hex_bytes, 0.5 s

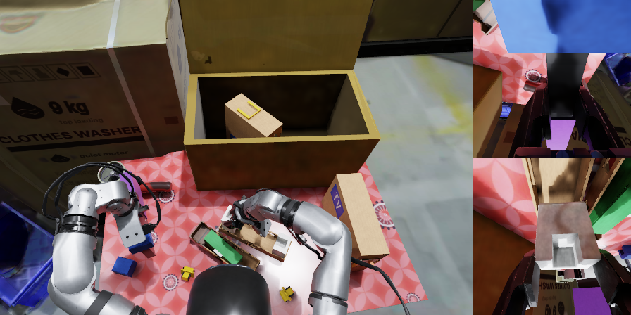R -21 804 324, -45 87 21, -46 -2 -89, 53. L -266 708 288, -6 99 15, -93 0 -37, 22. Camera 899, 0 83 55, 100 0 0

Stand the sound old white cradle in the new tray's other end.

8187F882580E7F3803DA0800800800800800800FFF
